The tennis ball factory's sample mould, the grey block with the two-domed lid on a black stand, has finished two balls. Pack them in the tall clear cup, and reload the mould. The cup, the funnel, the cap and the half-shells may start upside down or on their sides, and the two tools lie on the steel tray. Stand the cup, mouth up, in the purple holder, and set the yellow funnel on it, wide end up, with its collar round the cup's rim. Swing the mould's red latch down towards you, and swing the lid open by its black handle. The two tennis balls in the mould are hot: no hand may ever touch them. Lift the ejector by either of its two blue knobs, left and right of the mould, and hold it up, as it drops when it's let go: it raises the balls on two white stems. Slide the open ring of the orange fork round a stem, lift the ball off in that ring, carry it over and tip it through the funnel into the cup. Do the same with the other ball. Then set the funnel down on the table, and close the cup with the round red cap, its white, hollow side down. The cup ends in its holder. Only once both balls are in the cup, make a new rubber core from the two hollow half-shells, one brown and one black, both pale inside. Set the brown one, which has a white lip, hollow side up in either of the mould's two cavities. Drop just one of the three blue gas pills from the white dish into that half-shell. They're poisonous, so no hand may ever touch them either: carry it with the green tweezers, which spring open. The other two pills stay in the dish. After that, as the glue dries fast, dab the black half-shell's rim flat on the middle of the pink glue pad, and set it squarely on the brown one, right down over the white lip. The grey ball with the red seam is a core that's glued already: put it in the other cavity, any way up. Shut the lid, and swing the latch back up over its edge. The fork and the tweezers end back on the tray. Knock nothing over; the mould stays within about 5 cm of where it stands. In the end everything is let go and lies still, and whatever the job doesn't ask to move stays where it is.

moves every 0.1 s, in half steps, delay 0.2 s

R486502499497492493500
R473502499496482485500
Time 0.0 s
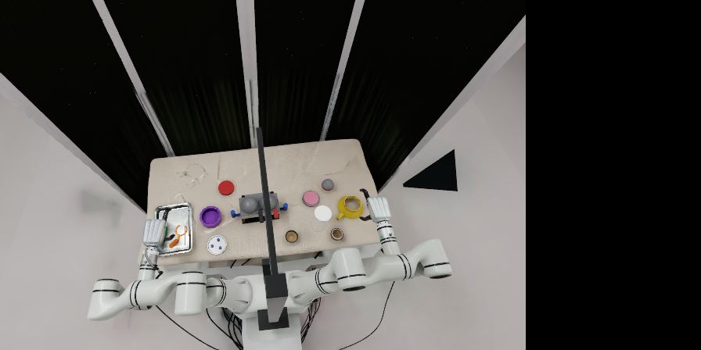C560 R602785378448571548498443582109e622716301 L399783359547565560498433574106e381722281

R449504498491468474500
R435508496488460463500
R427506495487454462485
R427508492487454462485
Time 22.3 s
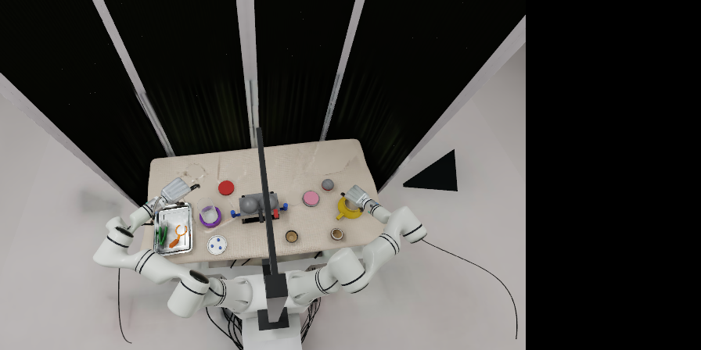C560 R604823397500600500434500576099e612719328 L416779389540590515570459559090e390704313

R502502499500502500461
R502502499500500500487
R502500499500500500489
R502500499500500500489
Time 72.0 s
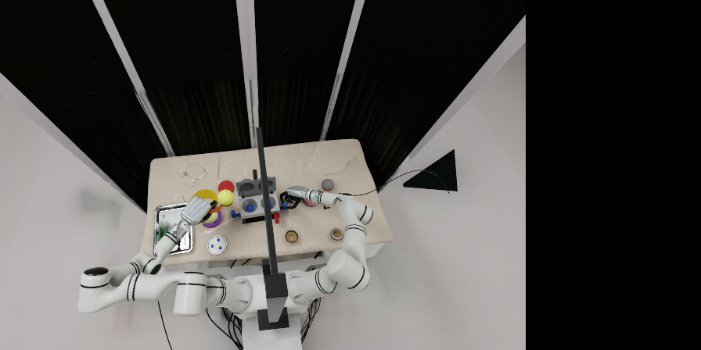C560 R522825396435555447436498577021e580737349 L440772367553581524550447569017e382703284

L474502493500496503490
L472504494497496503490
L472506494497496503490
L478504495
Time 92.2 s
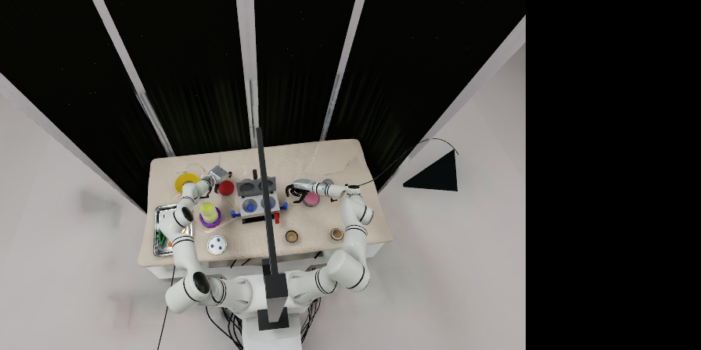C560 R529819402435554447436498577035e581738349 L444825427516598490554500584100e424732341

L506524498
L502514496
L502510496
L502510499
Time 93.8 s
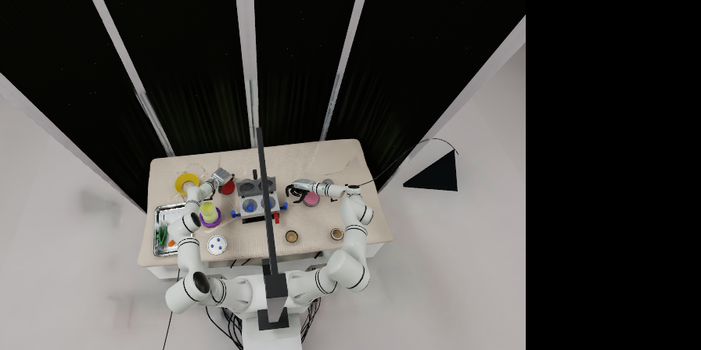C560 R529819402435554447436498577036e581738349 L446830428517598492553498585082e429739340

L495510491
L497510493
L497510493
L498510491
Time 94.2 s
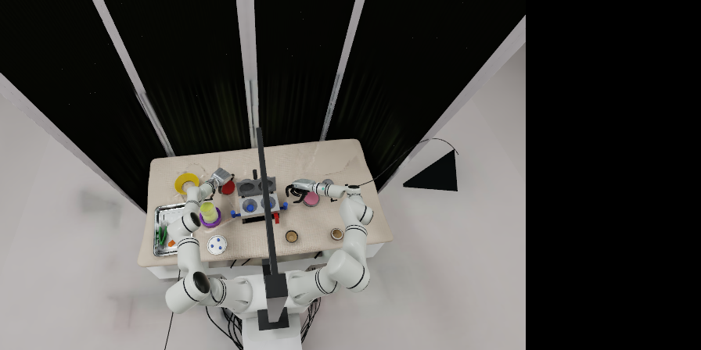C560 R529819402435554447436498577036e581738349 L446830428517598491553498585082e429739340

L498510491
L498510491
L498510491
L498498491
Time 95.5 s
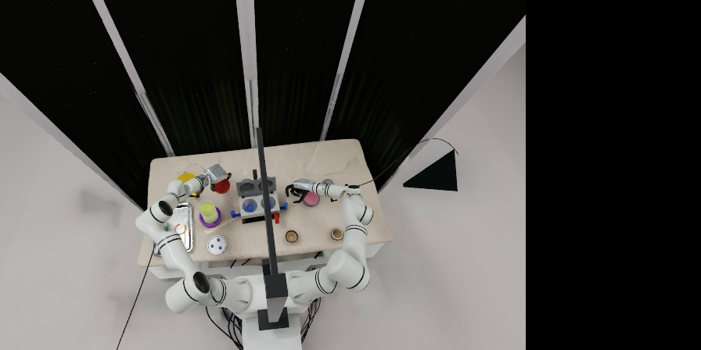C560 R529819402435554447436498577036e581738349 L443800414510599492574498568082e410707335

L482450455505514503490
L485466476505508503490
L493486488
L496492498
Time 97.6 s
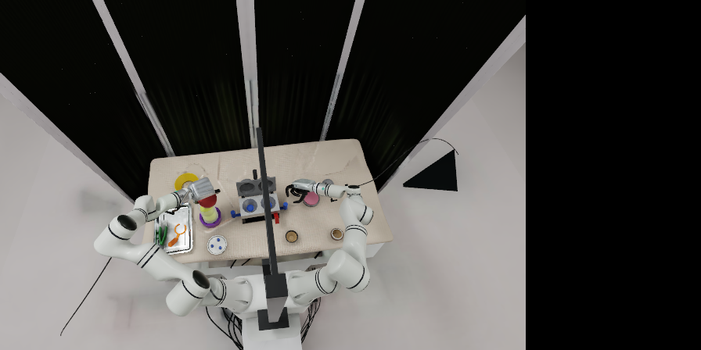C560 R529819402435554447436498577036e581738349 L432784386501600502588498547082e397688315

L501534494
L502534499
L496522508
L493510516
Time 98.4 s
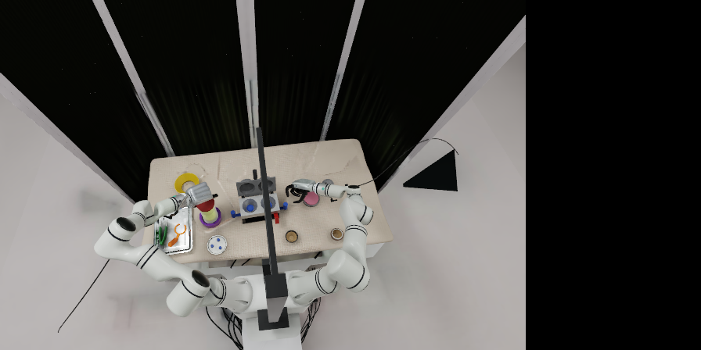C560 R529819402435554447436498577036e581738349 L429790387503600500588498548082e396693317

L503514500482504491490
L501512502484504493490
L503512500484502493490
L506512495491502495490
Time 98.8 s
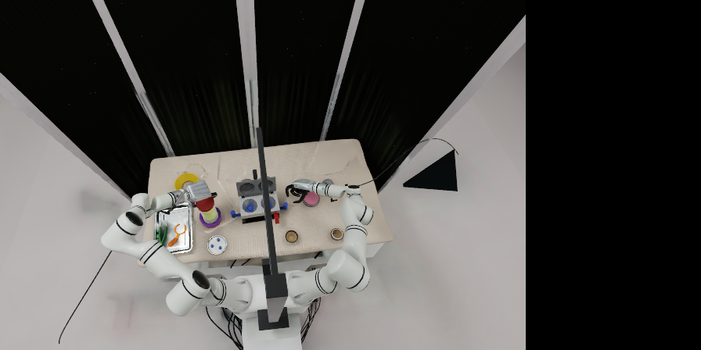C560 R529819402435554447436498577036e581738349 L429792388508599489588498548082e398695322

L507512489
L505508491
L502504496
hold
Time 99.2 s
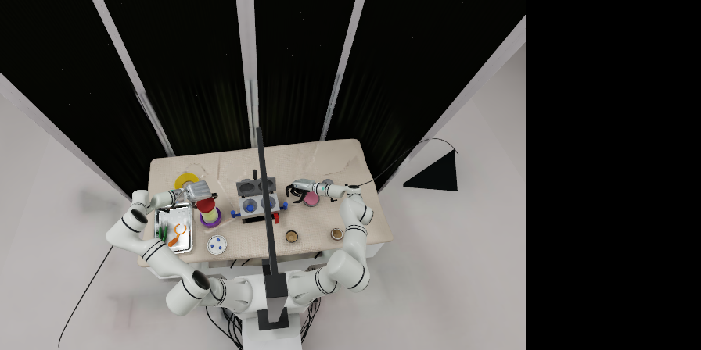C560 R529819402435554447436498577036e581738349 L430794387511598484588498547082e399697324

hold
hold
L500502500500500500527
L500502500500500500527
L500502500500500500514
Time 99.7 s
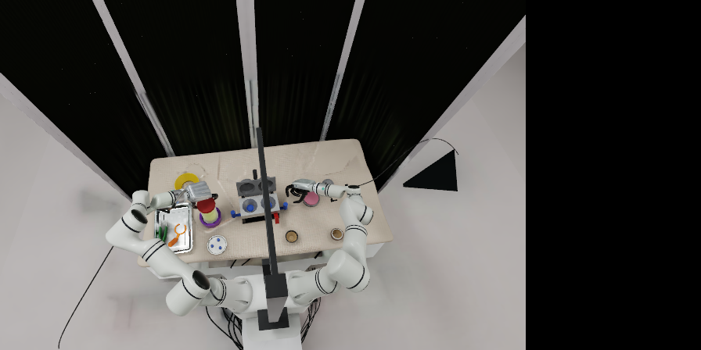C560 R529819402435554447436498577036e581738349 L430794387511598484588498547084e399697324

L500502500500500500505
hold
hold
hold
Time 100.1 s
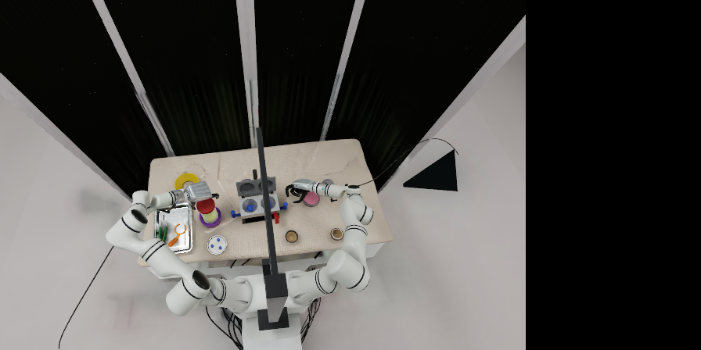C560 R529819402435554447436498577036e581738349 L430794387511598484588498547098e399697324

R512498493505498496500 L498492501
R524496488511494494500 L498482504
R545488482516490492500 L497466505
R560486472523486487500 L495456507
R568484463523488484540 L495460507
R568484460525488483540 L497466505
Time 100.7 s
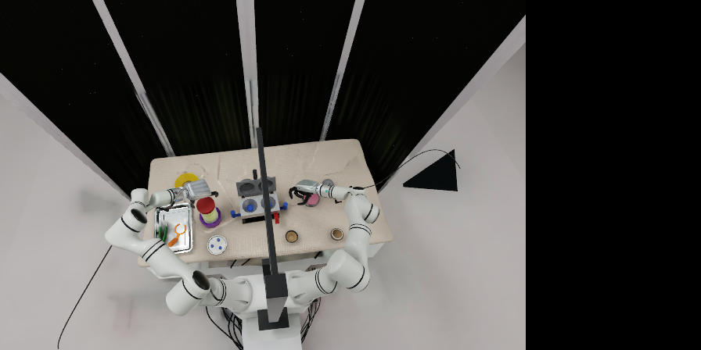C560 R538818398444566450429494570036e587730348 L429789388512598484588497548098e400695324

R576486451526490479527 L497480500
R583486443528490475512 L497492500
R586490435529488472506
R588494431532488469500
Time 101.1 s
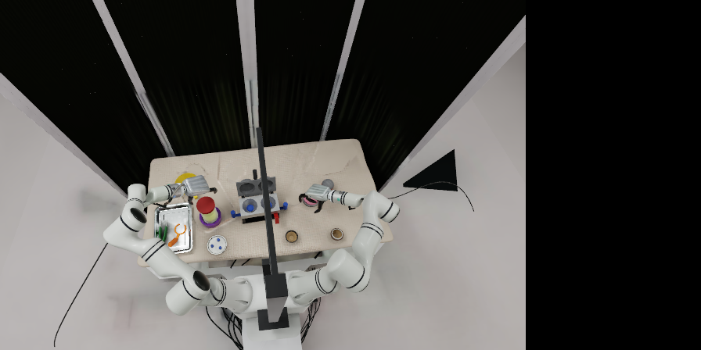C560 R551816389460582459422492562077e597719344 L429784389511598484588497547098e401692323

R589502425534488469500
R586508425533488471500
R575514431530488476500
R566516439528488480500
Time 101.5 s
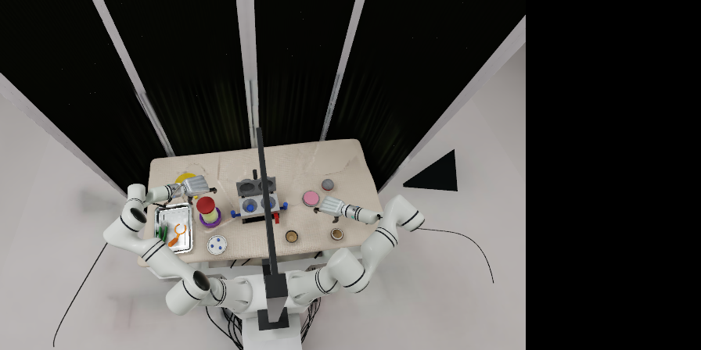C560 R570816375485597480414497550079e608709333 L429784389511598484588498547098e401692323

R544512459520490486500
R527508473512496493500
R512502490507498497500
R503502495
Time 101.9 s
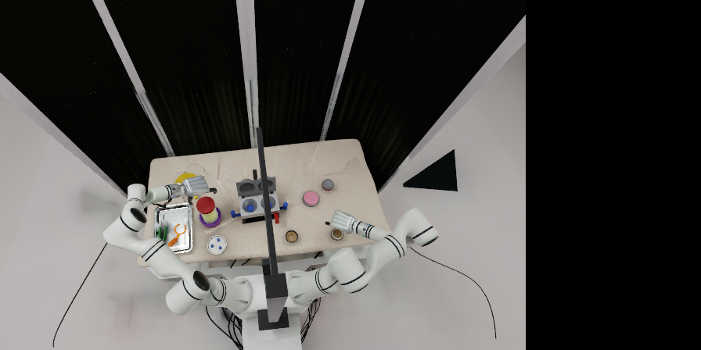C560 R582819365500600498410501543079e615710323 L429784389511598484588498547098e401692323

hold
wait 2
R492506484500500500496
R486510470
R487508472
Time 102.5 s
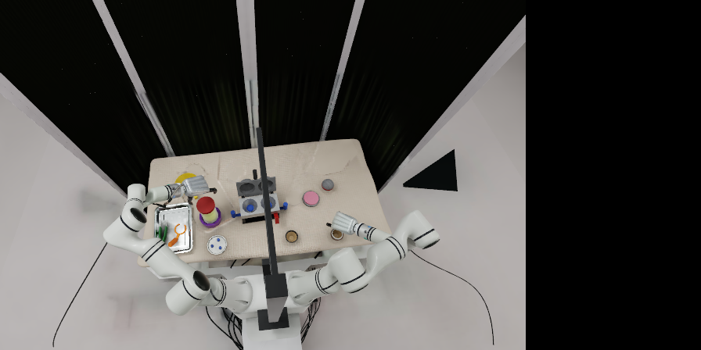C560 R582819363501600500409501542079e616712321 L429784389511598484588498547098e401692323

R497514490
R500522497
R500524500
R500512500
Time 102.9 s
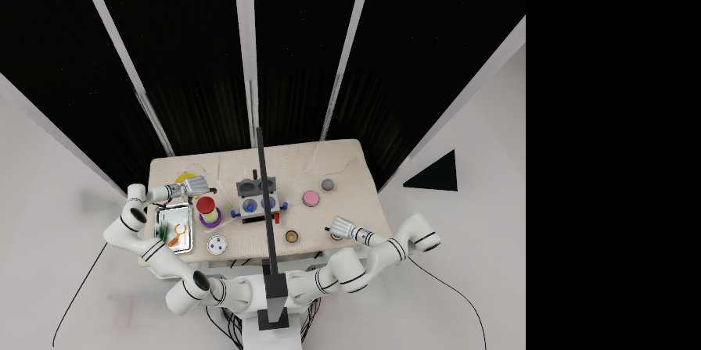C560 R581822359501600499409501542079e617713319 L429784389511598484588498547098e401692323

R501510502
R501512502
R500514500
R502514499
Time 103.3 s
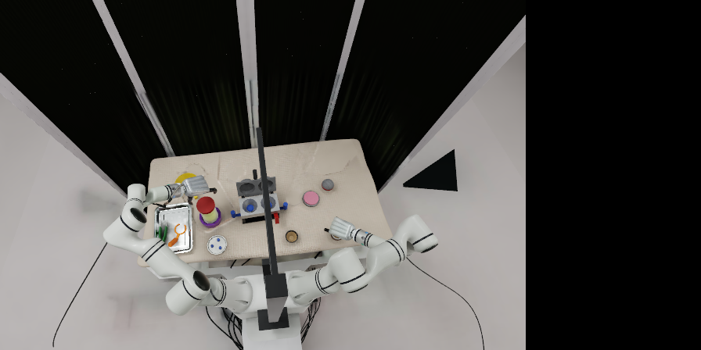C560 R581825359501600499409501542079e617717320 L429784389511598484588498547099e401692323

R502516499
R500510500
R500502500501500502462
R501500502500500500462
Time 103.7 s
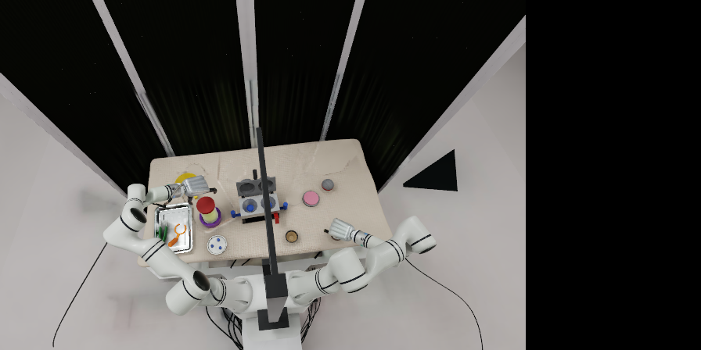C560 R581828359501600499409501542079e617719320 L429784389511598484588498547099e401692323

R500500500500500500488
R500500500500500500488
R500500500500500500488
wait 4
R498488501
R497474503
R478454510500496500490
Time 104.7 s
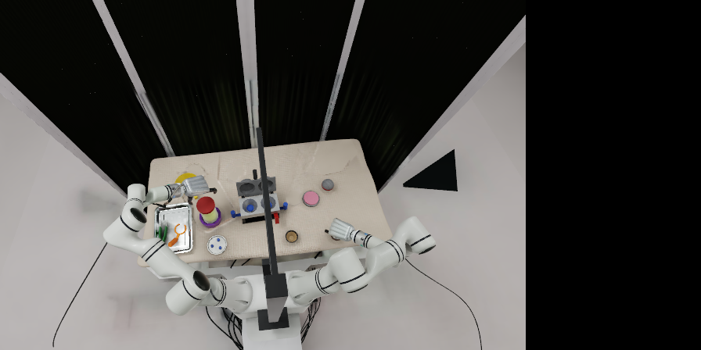C560 R580827359500600499409500542058e617718320 L429784389511598484588498547099e401692323

R457440517498492501490
R418438533498486501490
R392444541498482501490
R373444544497478503490
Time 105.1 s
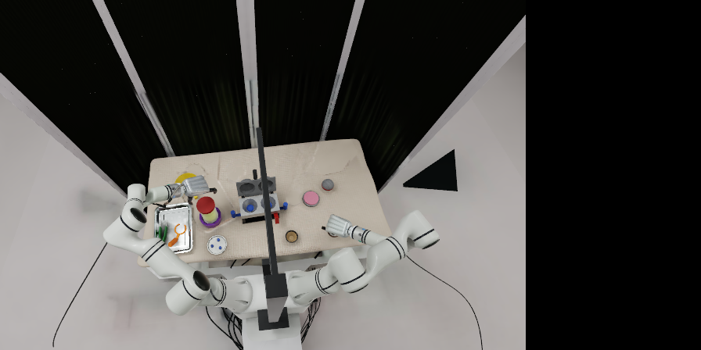C560 R572817362500600498407501537058e614709324 L429784389511598484588498547099e401692323

R373448544497478503490
R370450543500480500490
R368454543500480500490
R365458540500480500490
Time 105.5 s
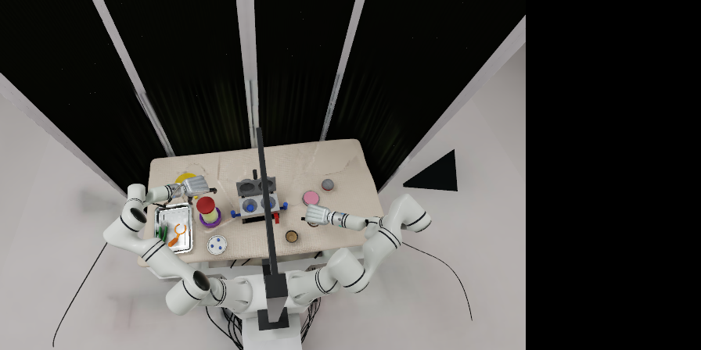C560 R549807370499600496403500525058e607701332 L429784389511598484588498547099e401692323

R365462540502478499490
R380470533500482500490
R394476532502484499490
R430486521502488499490
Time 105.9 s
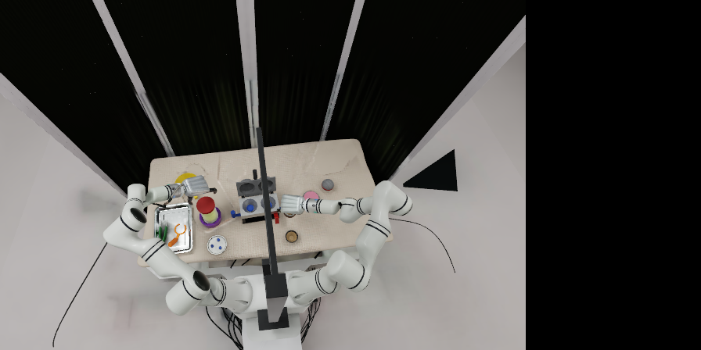C560 R519798379499600496401500510058e593698343 L429784389511598484588498547099e401692323

R454490514504492499490
R482498507
R493500501
hold
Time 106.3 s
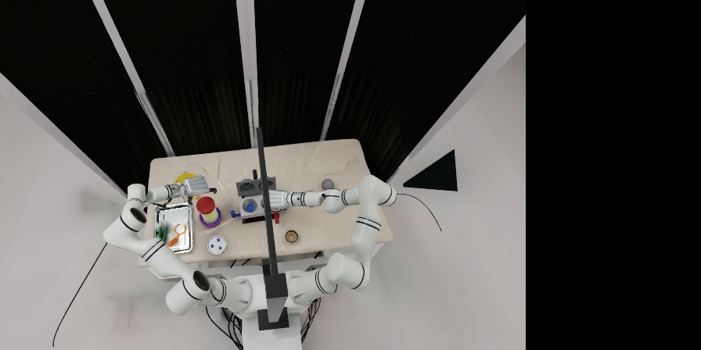C560 R508796382500600497400500505058e585697348 L429784389511598484588498547099e401692323

hold
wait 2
R471498508500496500490
R441496517503492500490
R428494520504488499490
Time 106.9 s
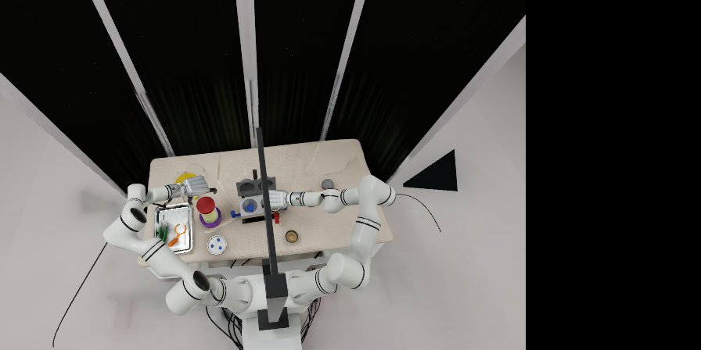C560 R507796383500600496400500504058e583697349 L429784389511598484588498547099e401692323

R458498511502492499490
R459498513504492499490
R446502516502492499490
R429496517503490500490
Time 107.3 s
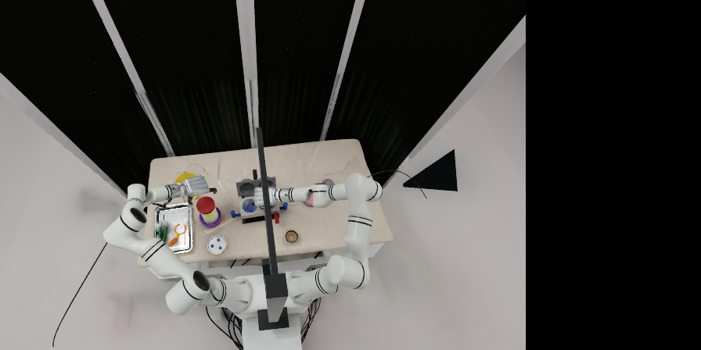C560 R496795385500600498400500499058e575698352 L429784389511598484588498547099e401692323

R458498511504492499490
R464510509503494500490
R459522510502494499490
R459520507502494499490
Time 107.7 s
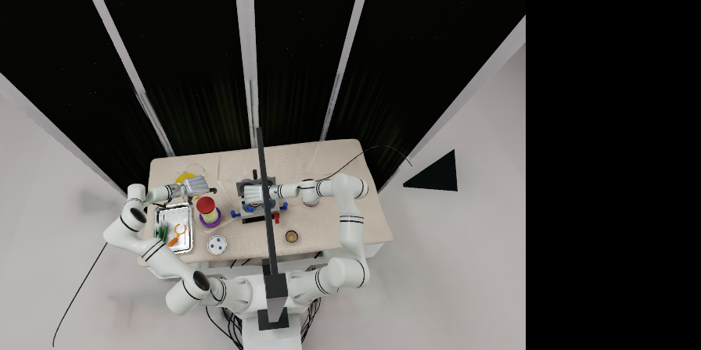C560 R485796389500600499400500494058e564700355 L429784389511598484588498547099e401692323

R481524505
R497530503
R502530499
R503518500
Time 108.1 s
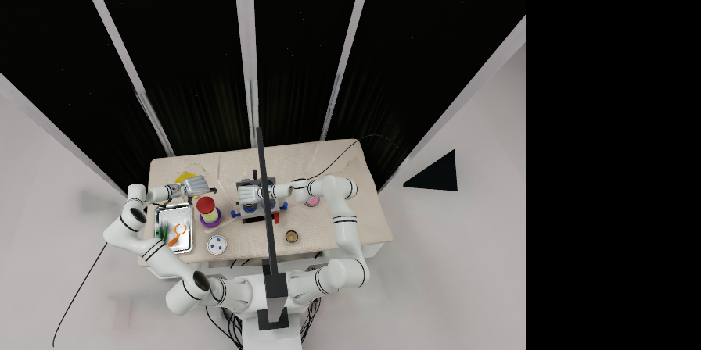C560 R479801389501600500400501491058e559704356 L429784389511598484588498547099e401692323

R501512502
R500514503
R500516500
R500514500
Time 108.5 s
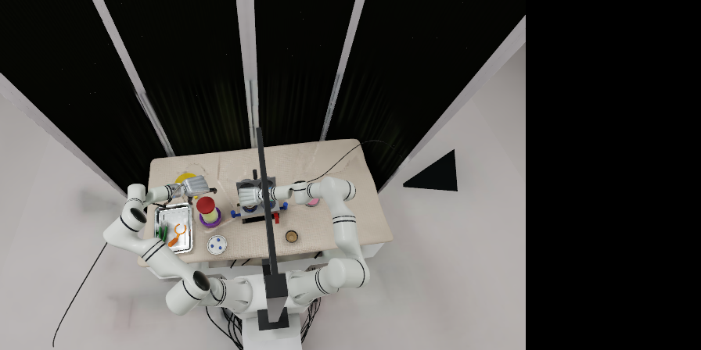C560 R479804390501600500400501491058e558708356 L429784389511598484588498547099e401692323

R500514500
R500510500
R500506500
hold
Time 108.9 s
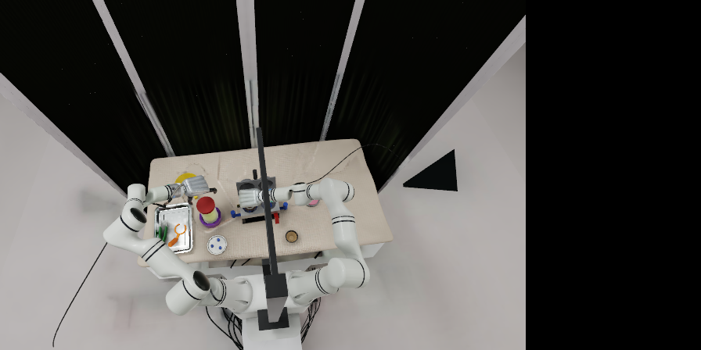C560 R480807389501600500400501491058e558710357 L429784389511598484588498547099e401692323

hold
hold
hold
R500498500500500500526
R500500500500500500526
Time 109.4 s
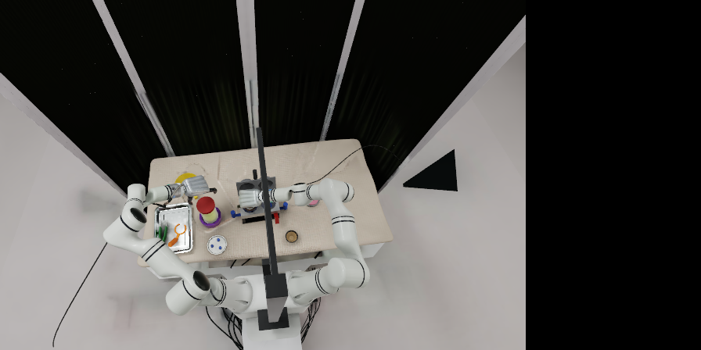C560 R479807389501600500400501491058e558711357 L429784389511598484588498547099e401692323

R500500500500500500513
hold
hold
hold
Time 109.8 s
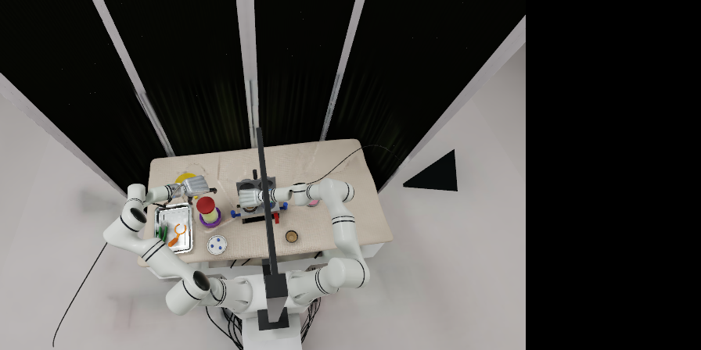C560 R479807390501600500400501491071e558710357 L429784389511598484588498547099e401692323

hold
R500492500 L493502501502494499500
R499482498 L487506500503486497500
R500464500 L473512501507474492500
R500454503 L464516503508466488500
R501458504 L458520503508460488500
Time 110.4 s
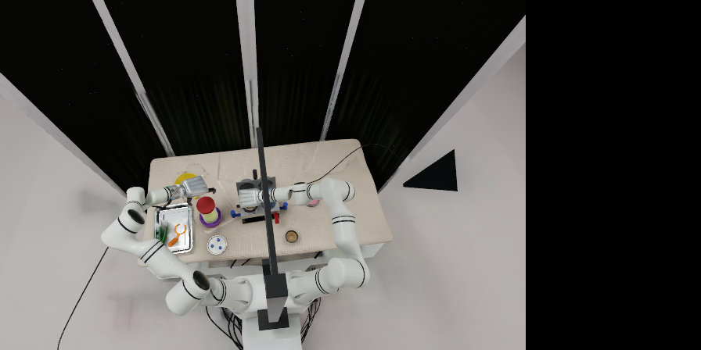C560 R479804389501600499400501491071e558707356 L427785389515598488584494554099e398692320

R503468503 L458522503507458487500
R503484500 L451526503506450485500
R501494502 L446534503507442484500
L446540500505440481460
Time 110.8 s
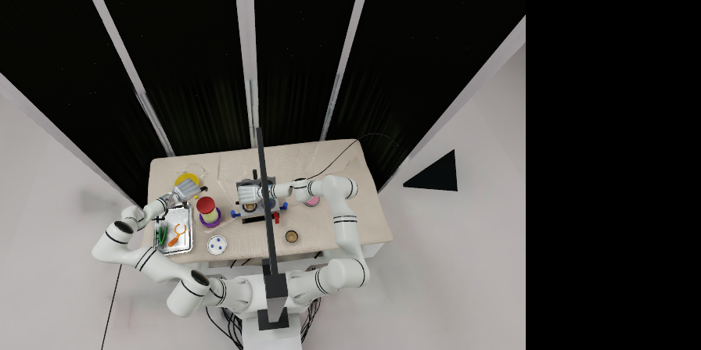C560 R479797389500600499400500491071e559702355 L417789390524597501563483575099e391697311

L446540500502438477460
L450540502502438480466
L454542501501438479484
L453542502502436477495
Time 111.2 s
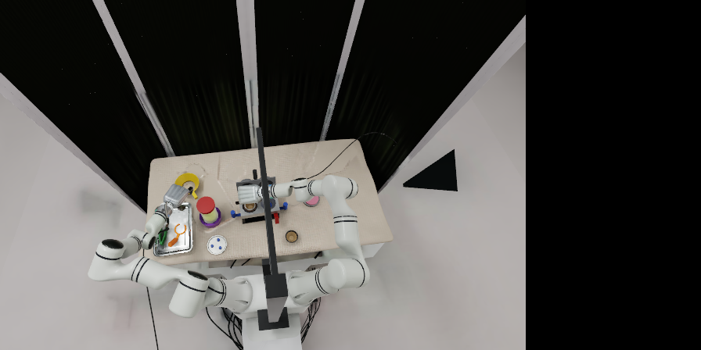C560 R479797389500600499400500491071e559702355 L406797391530594518526474593051e385707304

L450544502503434482500
L450546499502432483500
L455546498502432483500
L458542498503432485500
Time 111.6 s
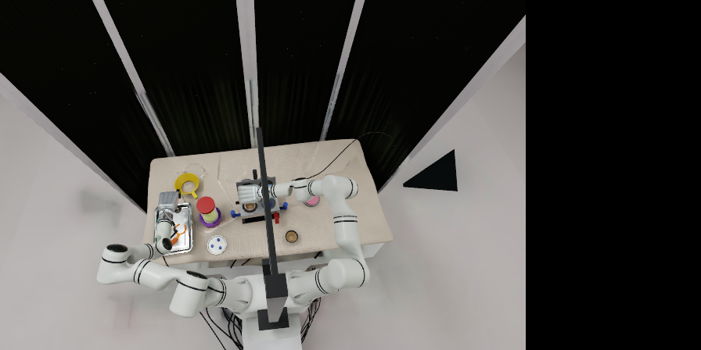C560 R479797389501600500400501491071e559702355 L395806391528590534478472593043e386719306

L459542500501434486500
L461540496501434486500
L465538492500434487500
L470536488500434487500
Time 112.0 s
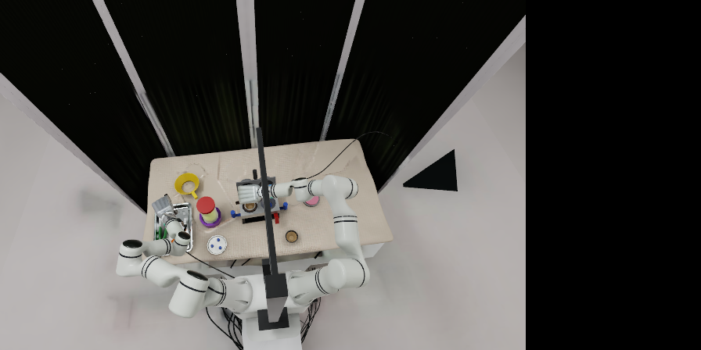C560 R479797389501600500400501491071e559702355 L385813391517586547434474571043e392732314

L473532489501434489500
L475528485501436489500
L481526482500436487500
L486522483498442488500
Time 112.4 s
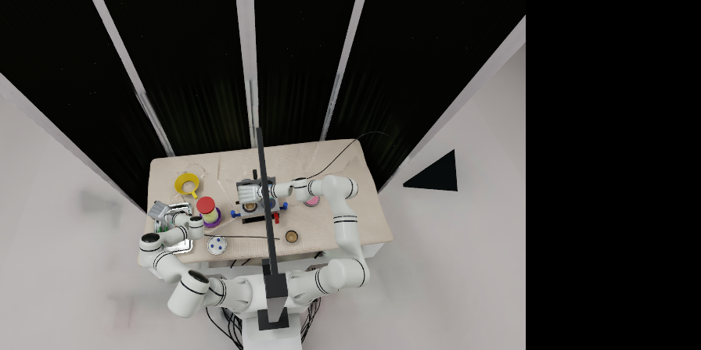C560 R479797389501600500400501491071e559702355 L377819389499585552407479532043e403742323

L493518485501452489500
L500512490501468492500
L502508493499482496500
L507506499500492497500
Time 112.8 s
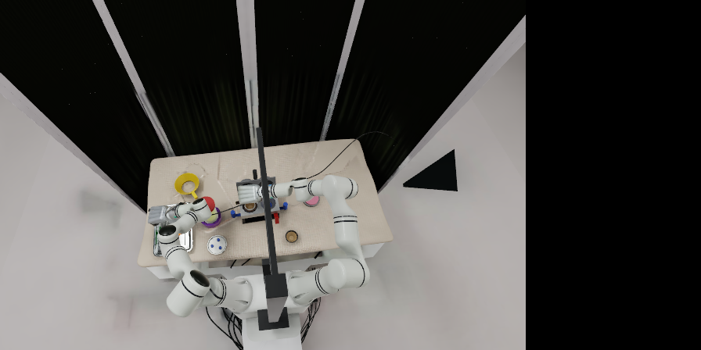C560 R479797389501600500400501491071e559702355 L372822385485586550401485497043e414746330

L506506501
L506506501
L506506501
L506504501
